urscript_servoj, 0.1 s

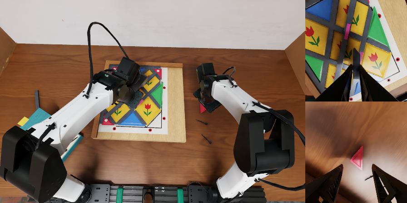R joints 8 108 73 -46 18 60, 380 -258 63, 19 -28 -94, -82 -57 0, 64. L joints -27 99 77 -48 4 4, 355 68 133, 29 -19 -94, -50 -87 2, 14. Camera 48 -1 751, 43 -1 -90, 1 -100 2
servoj([0.1469, 1.8790, 1.2707, -0.7965, 0.3075, 1.0492]) # right
rq_move(76) # right
servoj([-0.4637, 1.7321, 1.3446, -0.8392, 0.0614, 0.0628]) # left
rq_move(216) # left

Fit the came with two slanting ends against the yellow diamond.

rq_move(74) # right
servoj([-0.5474, 1.6785, 1.3086, -0.8440, 0.0207, 0.0052]) # left
rq_move(255) # left
